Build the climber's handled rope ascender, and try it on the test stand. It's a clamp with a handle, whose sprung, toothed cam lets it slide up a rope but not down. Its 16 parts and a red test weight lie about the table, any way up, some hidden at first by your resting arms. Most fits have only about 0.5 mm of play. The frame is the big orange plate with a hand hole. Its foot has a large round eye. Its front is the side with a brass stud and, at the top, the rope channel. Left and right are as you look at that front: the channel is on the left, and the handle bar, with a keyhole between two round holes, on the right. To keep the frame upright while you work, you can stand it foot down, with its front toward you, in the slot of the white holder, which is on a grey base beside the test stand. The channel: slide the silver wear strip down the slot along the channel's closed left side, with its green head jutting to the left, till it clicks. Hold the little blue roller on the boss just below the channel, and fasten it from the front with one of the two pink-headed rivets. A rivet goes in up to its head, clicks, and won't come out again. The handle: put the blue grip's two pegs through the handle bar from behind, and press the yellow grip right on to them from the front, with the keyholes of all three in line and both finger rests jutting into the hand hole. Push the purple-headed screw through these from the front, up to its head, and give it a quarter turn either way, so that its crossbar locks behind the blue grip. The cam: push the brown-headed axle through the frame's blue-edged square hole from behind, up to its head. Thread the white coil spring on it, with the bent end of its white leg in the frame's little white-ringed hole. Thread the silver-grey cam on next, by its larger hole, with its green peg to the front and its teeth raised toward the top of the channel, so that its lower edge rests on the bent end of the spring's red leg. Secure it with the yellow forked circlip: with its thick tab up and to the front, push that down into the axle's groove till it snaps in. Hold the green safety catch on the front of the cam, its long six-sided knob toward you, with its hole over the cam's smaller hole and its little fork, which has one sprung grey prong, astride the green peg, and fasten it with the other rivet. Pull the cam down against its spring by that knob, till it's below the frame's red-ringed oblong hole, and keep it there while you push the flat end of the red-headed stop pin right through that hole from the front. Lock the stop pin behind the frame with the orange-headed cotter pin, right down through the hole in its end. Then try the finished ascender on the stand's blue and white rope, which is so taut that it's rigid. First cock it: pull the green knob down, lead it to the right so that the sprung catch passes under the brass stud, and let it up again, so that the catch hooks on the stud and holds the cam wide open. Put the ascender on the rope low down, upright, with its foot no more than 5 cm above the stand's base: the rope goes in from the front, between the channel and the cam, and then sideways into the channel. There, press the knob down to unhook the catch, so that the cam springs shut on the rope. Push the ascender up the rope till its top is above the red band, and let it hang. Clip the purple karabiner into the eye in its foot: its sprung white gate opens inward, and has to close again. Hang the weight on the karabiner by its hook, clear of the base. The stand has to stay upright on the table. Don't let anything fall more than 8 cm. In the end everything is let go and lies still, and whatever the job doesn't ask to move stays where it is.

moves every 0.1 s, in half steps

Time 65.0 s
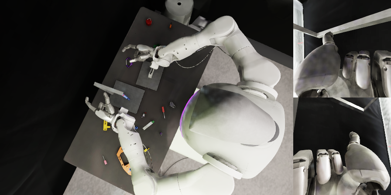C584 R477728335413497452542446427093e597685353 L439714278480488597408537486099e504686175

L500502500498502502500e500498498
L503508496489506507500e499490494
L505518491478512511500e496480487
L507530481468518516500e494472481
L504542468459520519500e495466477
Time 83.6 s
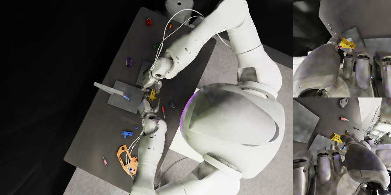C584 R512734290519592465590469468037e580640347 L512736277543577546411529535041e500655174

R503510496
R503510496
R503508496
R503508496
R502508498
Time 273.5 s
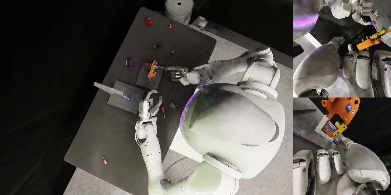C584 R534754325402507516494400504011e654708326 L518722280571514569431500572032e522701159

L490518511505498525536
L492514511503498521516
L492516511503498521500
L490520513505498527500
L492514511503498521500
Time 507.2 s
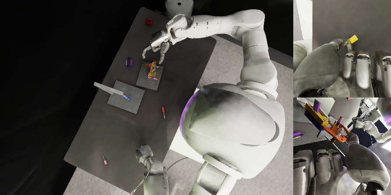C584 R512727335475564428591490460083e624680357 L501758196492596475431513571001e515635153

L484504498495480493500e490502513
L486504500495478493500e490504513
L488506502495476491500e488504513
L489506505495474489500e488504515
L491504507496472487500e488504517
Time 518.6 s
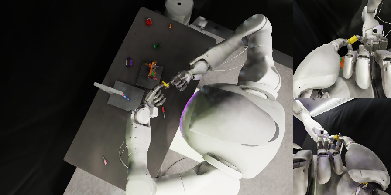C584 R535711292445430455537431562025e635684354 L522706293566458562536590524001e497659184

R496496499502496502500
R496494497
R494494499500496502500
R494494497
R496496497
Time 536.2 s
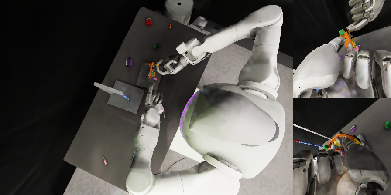C584 R518720323403517516518511598011e638672356 L511728296524472593524594523014e497663187

R500506500
R502508500
R500500500
hold
R502500500
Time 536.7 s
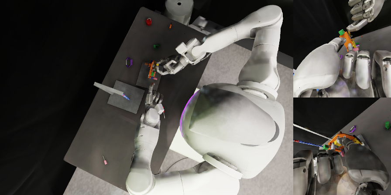C584 R518720323403517516518511598011e638672356 L511728296524472593524594523014e497663187

hold
hold
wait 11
R500498500498498502491
R500496502
R502496500
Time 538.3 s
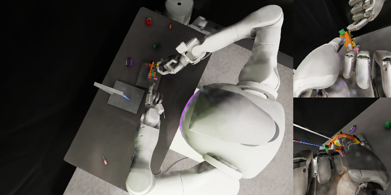C584 R518720323403517515517512598011e638672356 L511728296524472593524594523014e497663187

R502496498
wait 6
R500502500
hold
R500504500
R500504500
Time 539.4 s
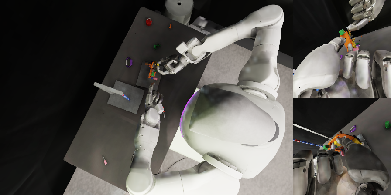C584 R519720323403517515517512598011e639672356 L511728296524472593524594523014e497663187

R500504500
R500504500
R500504498
R500506498
R500506498
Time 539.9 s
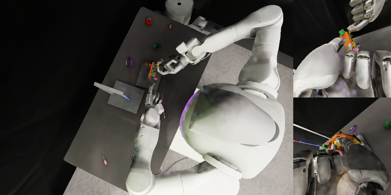C584 R519721323403516515517512598011e638672356 L511728296524472593524594523014e497663187

R500504498
hold
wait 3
R500504500
R500506500
R500506500498500498491
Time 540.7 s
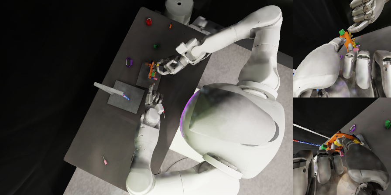C584 R518722323403517515517512598011e638673356 L511728296524472593524594523014e497663187

R500506500
R500506500
R500506500
R500506500498498500491
R500506500
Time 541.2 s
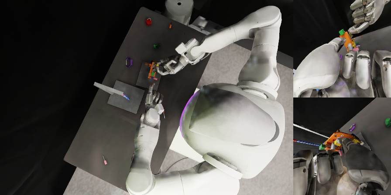C584 R518723323403517514517513598011e638673356 L511728296524472593524594523014e497663187

R500504500
R502506500500498498491
R502508500
R500500500500500500491
hold
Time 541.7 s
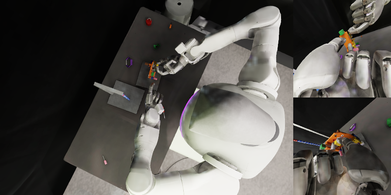C584 R518723323402517514516514598011e637674356 L511728296524472593524594523014e497663187

hold
hold
R500502500500500500514
R500502500500500500513
R500502500500500500509
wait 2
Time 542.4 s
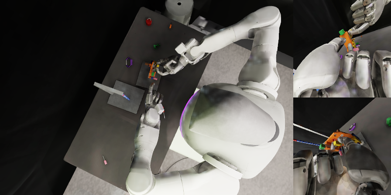C584 R518724323402517514516514598020e637674356 L511728296524472593524594523014e497663187

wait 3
R500498500
R502498500
R504498501
R506498499
R508496497
R510496497
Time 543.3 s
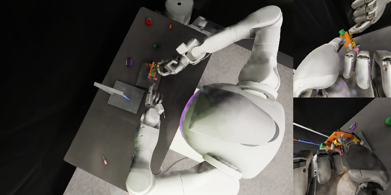C584 R520723322402517513516514598020e638672356 L511728296524472593524594523014e497663187

R510496499
R508498499
R508498499
R508496499
R508496499
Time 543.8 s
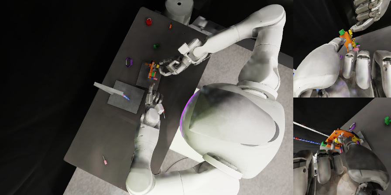C584 R522722322402517513516514598020e640670356 L511728296524472593524594523014e497663187

R508498499
R506498499
R504498499
R504498499
R506498499
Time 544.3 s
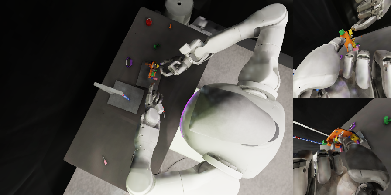C584 R524721321402517513516514598020e641669355 L511728296524472593524594523014e497663187

R506498499
R506498499
R508498499
R508498499
R506498499
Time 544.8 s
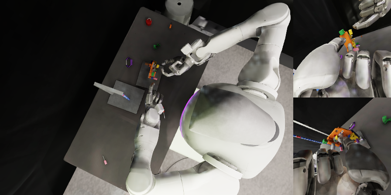C584 R525721321402517513516514598020e642667355 L511728296524472593524594523014e497663187

hold
hold
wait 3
L493500495499504506500e500492500
L477500477495518520500e501470496
L456502452489532535500e501442492
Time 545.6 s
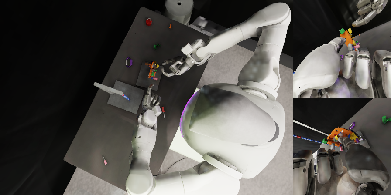C584 R526721321402517514516514598020e642667355 L508728293536477590516597518014e498658186

L430506420480542546500e506422487
L404508384467548552500e513410481
L384504354455544553500e522406475
L375494332447538549500e528412471
L380484327446528543500e530424472
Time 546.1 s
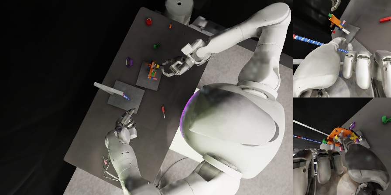C584 R526721321402517514516514598020e642667355 L483729261567528568475596485014e501638181

L401476350453518532500e527444475
L440478405469508518500e518468484
L478490467489502507500e507488495
L497498496
hold
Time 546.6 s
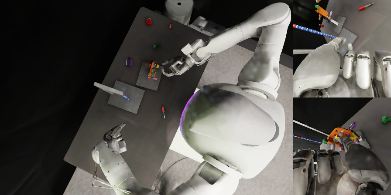C584 R526721321402517514516514598020e642667355 L469725240566553553459585467014e505630178

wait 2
L493512489496500503500e497502504
L479538461483504510500e494508511
L462568424465508518500e489514523
L446588392452512526500e483522534
L430590370443518531500e482528542
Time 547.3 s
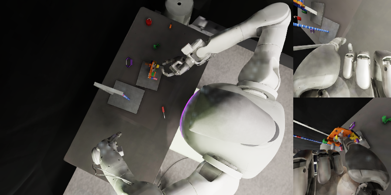C584 R526721321402517514516514598020e642667355 L459741221558576529443564448014e503633183

L420578358439524534500e482534546
L414560359437532536500e484538546
L412538375441536533500e486540545
L417520398448536529500e489538541
L427508426456536525500e491534535
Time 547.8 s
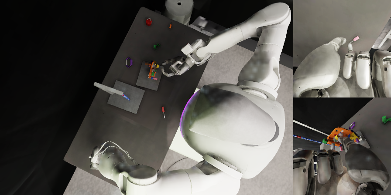C584 R526721321402517514516514598020e642667355 L437753188530590468414511451014e499643194

L444500452467528518500e495526526
L467498475481516510500e498516516
L489498492494506503500e499506506
hold
hold
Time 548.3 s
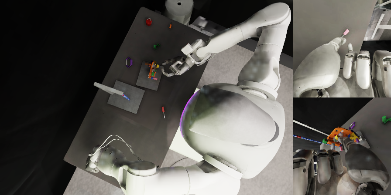C584 R526721321402517514516514598020e642667355 L431753184520587454408500460014e498646198

hold
hold
L500504498500500500535
L501508496500500500535
L501508494500500500516
L501506496e501504524
